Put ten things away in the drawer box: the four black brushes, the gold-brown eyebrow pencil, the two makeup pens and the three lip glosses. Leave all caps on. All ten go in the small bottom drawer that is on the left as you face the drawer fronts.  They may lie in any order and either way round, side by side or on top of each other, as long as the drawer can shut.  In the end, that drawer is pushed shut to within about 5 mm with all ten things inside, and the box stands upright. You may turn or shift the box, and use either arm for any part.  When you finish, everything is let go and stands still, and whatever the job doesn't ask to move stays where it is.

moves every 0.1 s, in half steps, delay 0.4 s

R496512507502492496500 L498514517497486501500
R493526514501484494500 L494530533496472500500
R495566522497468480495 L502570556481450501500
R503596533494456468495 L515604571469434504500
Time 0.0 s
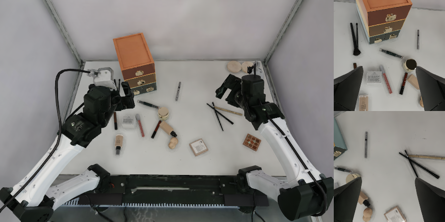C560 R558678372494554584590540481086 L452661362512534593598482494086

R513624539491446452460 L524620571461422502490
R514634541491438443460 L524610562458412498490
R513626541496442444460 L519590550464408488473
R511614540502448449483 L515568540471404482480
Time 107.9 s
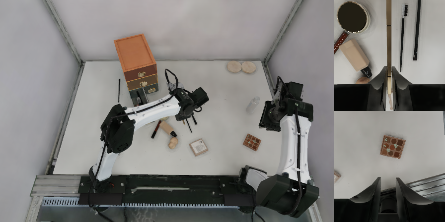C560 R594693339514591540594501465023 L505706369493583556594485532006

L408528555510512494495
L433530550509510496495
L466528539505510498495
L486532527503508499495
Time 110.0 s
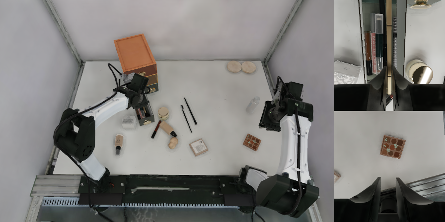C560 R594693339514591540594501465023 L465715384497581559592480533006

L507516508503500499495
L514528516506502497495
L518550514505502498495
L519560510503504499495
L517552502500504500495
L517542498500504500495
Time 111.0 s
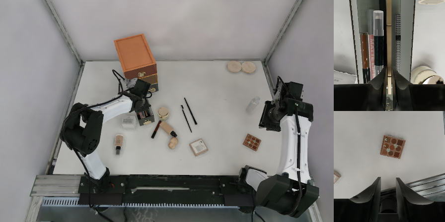C560 R594693339514591540594501465023 L466727385496582557593481533006

L509498496
L508498497
L500484487496502503500
L490472477493502505500
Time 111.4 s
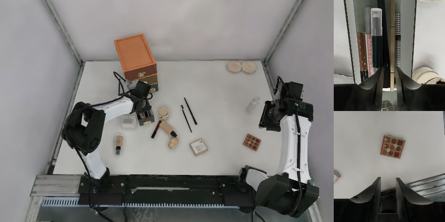C560 R594693339514591540594501465023 L467728386497581558593480532018

L482440475492500507500
L473408474494498511500
L516392482502494513500
L564384498513490514500
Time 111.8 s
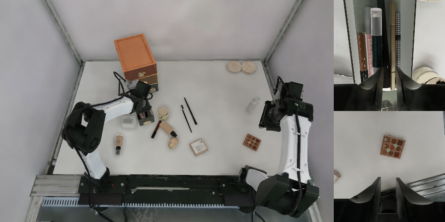C560 R594693339514591540594501465023 L467728385497582558593480532018

L619412502518492518500
L649450497518490521500
L645500491514488525510
L634524487510484528510
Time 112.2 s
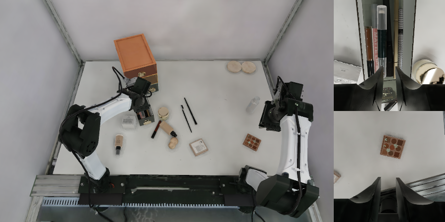C560 R594693339514591540594501465023 L468717384494582557593484532018

L626522492514484525509
L627514499516486522500
L613510501517488516500
L596512498514490512500
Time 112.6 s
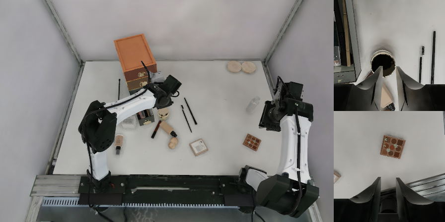C560 R594693339514591540594501465023 L497715383490577563596490527027

L566520499511490510500
L549522501508490506500
L521522500507492508500
L501522498504494509500
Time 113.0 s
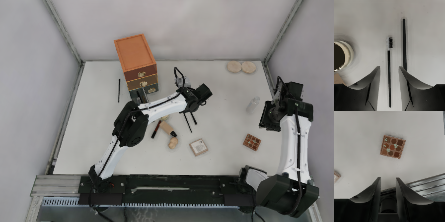C560 R594693339514591540594501465023 L522722383486573567596493527029

L490504497504494509500
L492490498506494505500
L492486498506494505500
L494482499508496506500
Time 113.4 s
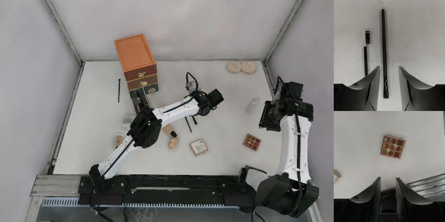C560 R594693339514591540594501465023 L529729384484573566596494529029

L494482499508496506500
L494482499508496506500
L494482499506496505500
L494482499506496505500
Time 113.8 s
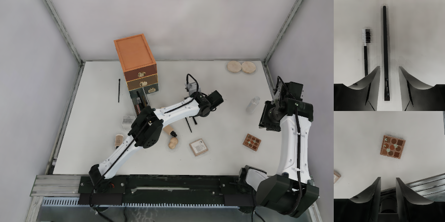C560 R594693339514591540594501465023 L529730384484573566595495529029

L494482499506496505500
L494482499506496505500
L494482499506496505500
L494484499507496504500
L495486497506498505500
L496488495504498505500
L496488495504498505500
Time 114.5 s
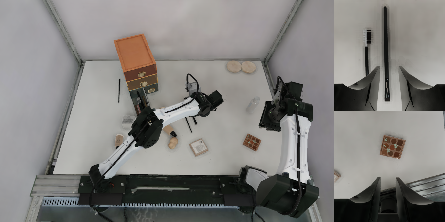C560 R594693339514591540594501465023 L528729384483573566595495530029

L496488495505498503500
L497488496505498503500
L497488496505498503500
L497488496505498503500
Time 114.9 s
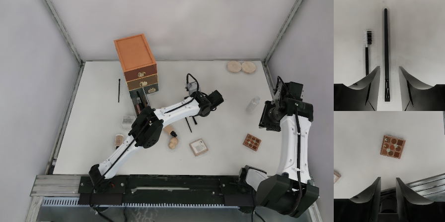C560 R594693339514591540594501465023 L528729384482572567595495530029

L497488496505498503500
L497488496505498503500
L497490496
L496490495
L495492497
L494494499
L494494499
L494494499
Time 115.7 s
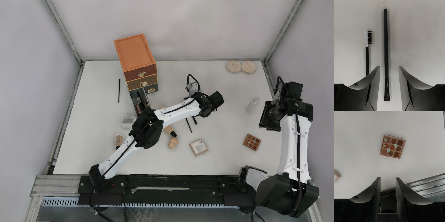C560 R594693339514591540594501465023 L529729384482571568595495530029

L494494499
L494494499
L494494499
L494494499
L496494500
L496494500
L497494501
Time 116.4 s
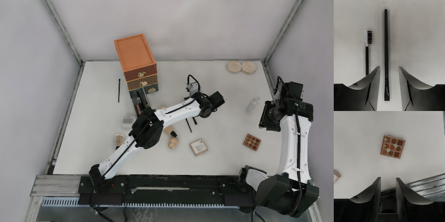C560 R594693339514591540594501465023 L528728384481571568595495531029

L497494501
L497494501
L499510502499500502500
L501524503
L499534502497500505500
L499544502496500507500
L499550502496500507500
L501546503497500505500
L504530505
L506522505
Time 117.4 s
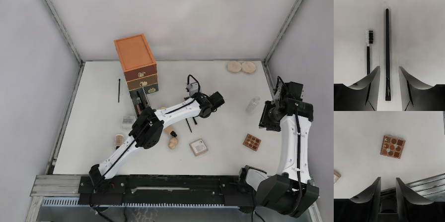C560 R594693339514591540594501465023 L528730383480571568595497531029

L506520505500500500500
L506524505
L506524505500500500471
L508518506500500500471
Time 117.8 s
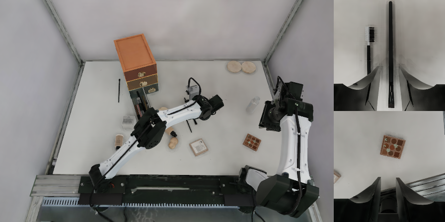C560 R594693339514591540594501465023 L527735383478571567595501531029

L508516506500500500482
L506516505498500499495
L503516504498500499495
L504516502497500501495
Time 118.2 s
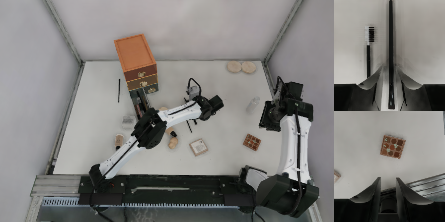C560 R594693339514591540594501465023 L527736383478571567595501531006

L502498501
L498480499
L489452499497500496495
L480428499499500488495
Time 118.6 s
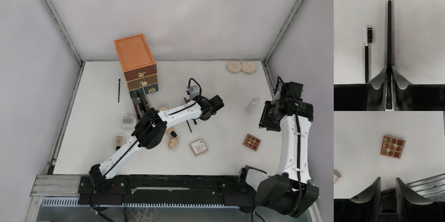C560 R594693339514591540594501465023 L528735383478571567595501531006

L454408494499500481495
L430386490498500474495
L412372492496500464495
L397374498496500460495
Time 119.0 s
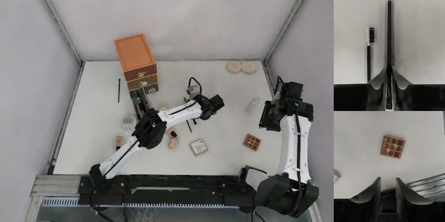C560 R594693339514591540594501465023 L526735382476571566595503531006

L379396493493502462495
L373416487492506464495
L372434489493508467495
L372446494494510468495
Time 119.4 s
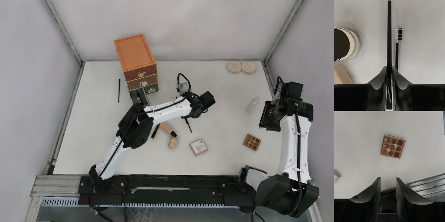C560 R594693339514591540594501465023 L510719378480574564594497533006

L383468513500510470495
L393490527502510474495
L430522542502512483495
L461544552504512488495
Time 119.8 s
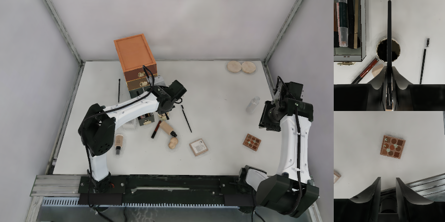C560 R594693339514591540594501465023 L485707375487579560592487537006

L490548545502514492495
L500550534498512495495
L508536524497512496495
L508522520498510495495
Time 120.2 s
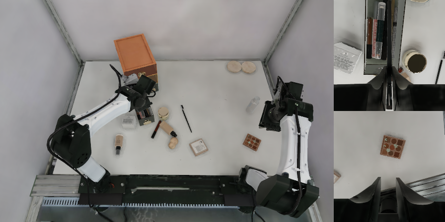C560 R594693339514591540594501465023 L465708378489580559589482541006

L510512515501508494495
L511508513502508492495
L510510512499506493495
L511510510499506493495
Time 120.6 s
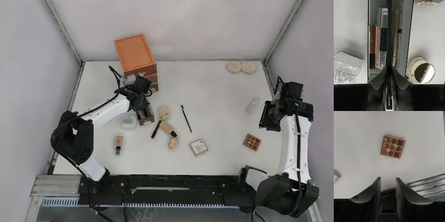C560 R594693339514591540594501465023 L464713381490580559591483538006

L511510510499506493495
L511510510499506493495
L511510510499506493495
L509510509499506493495
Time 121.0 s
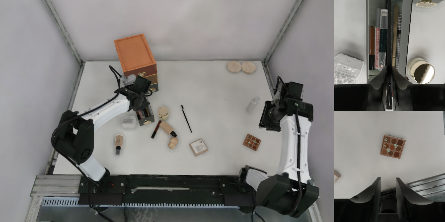C560 R594693339514591540594501465023 L464713381491580559591483538006

L511510510499506493495
L509508509500506496495
L508510506500506496495
L506508505500504496495
L506508505500504496495
L506508505
L506508505500504496495
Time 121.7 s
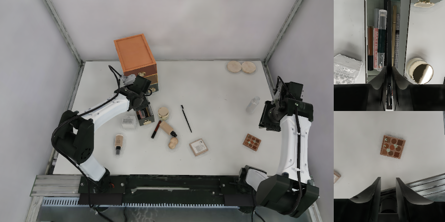C560 R594693339514591540594501465023 L465713382492580559591481537006

L506508505
L506508505
L506508505
L506508505
L504506505
L503504504
hold
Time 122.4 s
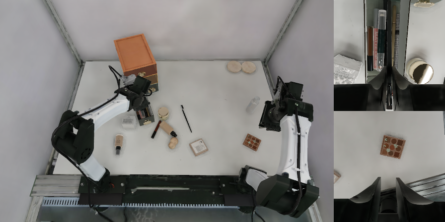C560 R594693339514591540594501465023 L465714382493580560591481537006

hold
hold
hold
hold
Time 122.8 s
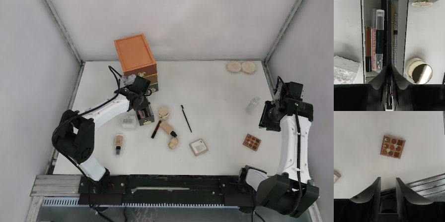C560 R594693339514591540594501465023 L466714382495580560591480536006

L498512517500498500495
L498522533503494499495
L499528554506492497495
L500522568512490495495
L509518564518494491495
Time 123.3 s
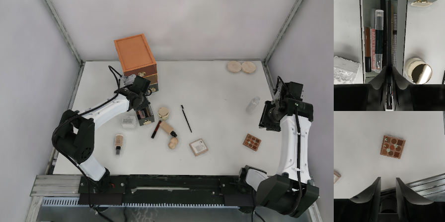C560 R594693339514591540594501465023 L466715383495580560591479535006

L520520556522496489495
L518522534518498491495
L511534510509500496495
L505524503504500497514
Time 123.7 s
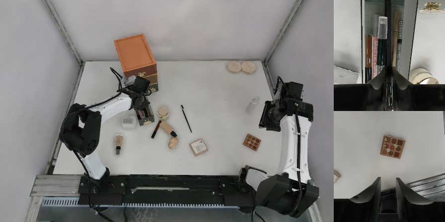C560 R594693339514591540594501465023 L464723388492581558590480540006

L505508503504500497511
L507494508505500498509
L506492505
L505494503
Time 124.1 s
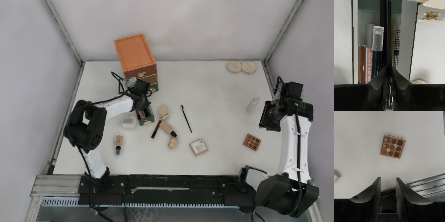C560 R594693339514591540594501465023 L465729391493578562589477539007

L504494502
L494480490496500503500
L483466480493500505500
L477432474494498508500
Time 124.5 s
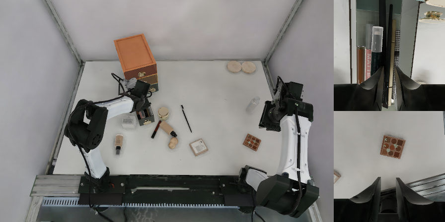C560 R594693339514591540594501465023 L465729392494577563589475539017

L474394477495494509500
L521378473504494514500
L573376473514494516500
L628416459516498522505
L660454444513502523505
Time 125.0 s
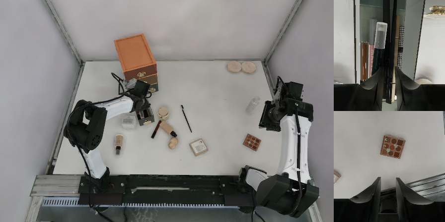C560 R594693339514591540594501465023 L464727388493581559590480539016

L660496444509500525510
L650522448507496529507
L638530453510494523505
L634524460513496518500
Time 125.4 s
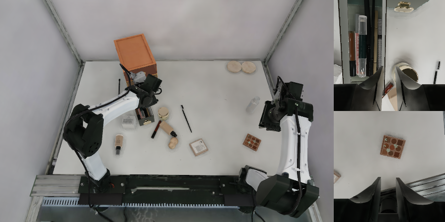C560 R594693339514591540594501465023 L483711385492575565593482532021

L607524468513494509500
L588526479512494504500
L544526489508492506500
L517522498507492508500
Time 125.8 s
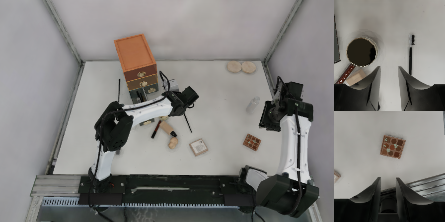C560 R594693339514591540594501465023 L510720376488574566596492527027

L500504500507492508500
L497488501508494506500
L499476502508494502500
L501472503508496502500
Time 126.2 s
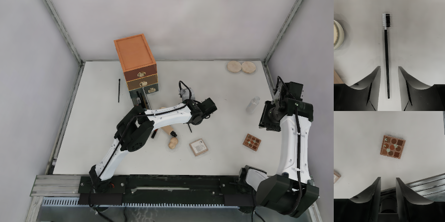C560 R594693339514591540594501465023 L522729373487573567596494526027

L499472502508496502500
L499474502508496502500
L499474502508496502500
L499474502508496502500
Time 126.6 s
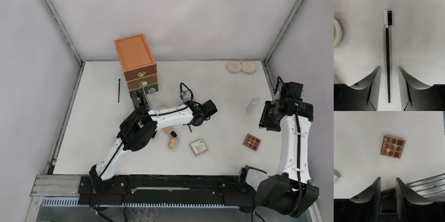C560 R594693339514591540594501465023 L521731373485573566596495527027

L499472502508496502500
L499474502508496502500
L502474501508496502500
L502476501508498502500
L502476501508498502500
L501480498506498501500
L501480498506498501500
